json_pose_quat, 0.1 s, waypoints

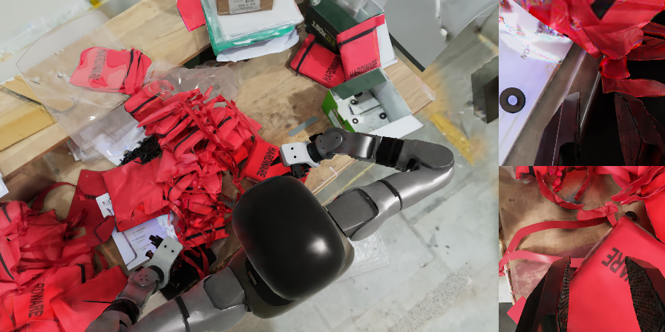R 174 -101 114, 20 76 -62, 97 -26 0, 34. L 131 224 28, 20 -37 -91, -88 -48 0, 20. Camera 24 53 876, 25 -13 -96, -52 -86 -2
{"right": {"position": [0.174, -0.101, 0.114], "rotation": [0.265, -0.715, -0.549, -0.342], "gripper": 0.034}, "left": {"position": [0.131, 0.224, 0.028], "rotation": [0.111, 0.839, -0.499, 0.185], "gripper": 0.020}}

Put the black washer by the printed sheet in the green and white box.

{"right": {"position": [0.173, -0.101, 0.114], "rotation": [0.265, -0.719, -0.545, -0.341]}, "left": {"position": [0.137, 0.218, 0.029], "rotation": [0.111, 0.841, -0.495, 0.190]}}
